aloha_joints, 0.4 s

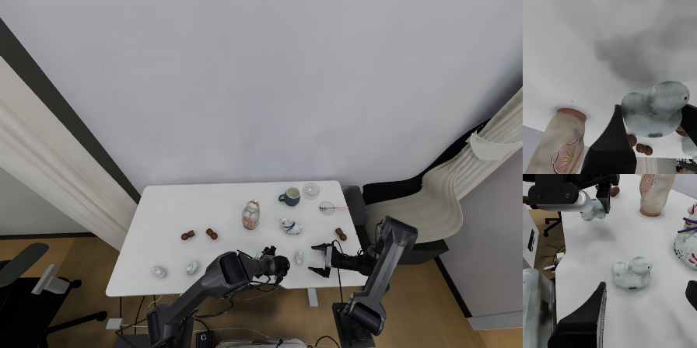R joints -36 149 -39 -97 -62 -18, 245 -242 64, 30 84 -45, 94 -33 2, 88. L joints -64 141 -82 39 52 29, 247 -2 58, 37 32 -87, -80 58 -13, 63. Camera -54 11 1057, 63 -3 -78, -5 -100 1
[-1.124, 2.465, -1.430, 0.678, 0.902, 0.509, 0.63, -0.628, 2.598, -0.683, -1.692, -1.085, -0.321, 0.88]

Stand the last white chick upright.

[-1.094, 2.373, -1.281, 0.744, 0.711, 0.447, 0.22, -0.628, 2.598, -0.683, -1.692, -1.085, -0.321, 0.88]
